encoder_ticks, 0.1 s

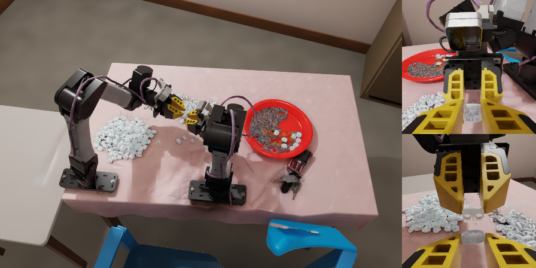R joints -9 86 10 48 -79 -27, 233 -101 114, 31 94 -9, 95 -32 -2, 20. L joints -27 105 45 31 80 28, 241 -77 145, -31 -95 -9, -95 31 2, 16. Camera -462 -222 1162, 52 6 -85, 10 -99 0
1950,3029,2157,2591,1150,1737,20,1739,3243,2562,2398,2953,2361,16

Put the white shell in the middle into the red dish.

1950,3029,2157,2591,1150,1737,13,1729,3253,2545,2463,2939,2339,10
